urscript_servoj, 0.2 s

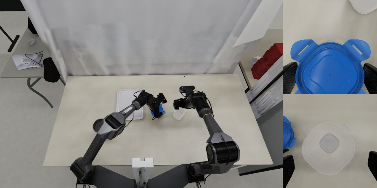R joints 5 86 -66 -2 54 3, 344 -266 196, 34 3 -94, 6 -100 -1, 99. L joints -42 143 -122 -16 56 37, 383 -119 53, 8 -35 -93, -95 -30 3, 87. Camera -104 -16 1066, 52 1 -85, -2 -100 -2
servoj([0.0938, 1.5059, -1.1476, -0.0276, 0.9403, 0.0537]) # right
rq_move(1) # right
servoj([-0.7303, 2.5000, -2.1355, -0.2754, 0.9761, 0.6402]) # left
rq_move(31) # left

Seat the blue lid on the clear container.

servoj([-0.7252, 2.4862, -2.1508, -0.2713, 0.9884, 0.6305]) # left
rq_move(62) # left
